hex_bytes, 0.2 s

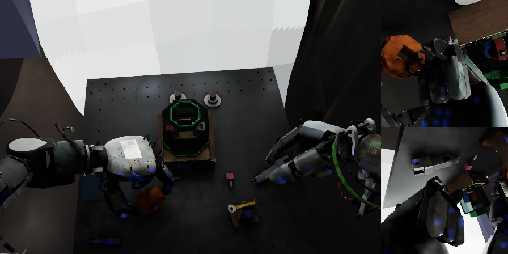R 163 592 255, -99 14 3, -11 -59 -80, 46, tips 39 106 68, 42 35 74, 23 74 2, 36 73 -13, 47 71 -29. L -83 649 209, 46 64 -61, 79 0 61, 55, tips 33 -112 79, 31 -30 82, 25 -73 17, 41 -70 5, 56 -67 -8. Camera 690, 0 86 50, 100 0 0

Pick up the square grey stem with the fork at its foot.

82280B7EE7AD8AE7317A680080080080080080080080080080080080080080080082E7FD81A7FE7F67EBDF7800800800800800800800800800800800800800800800
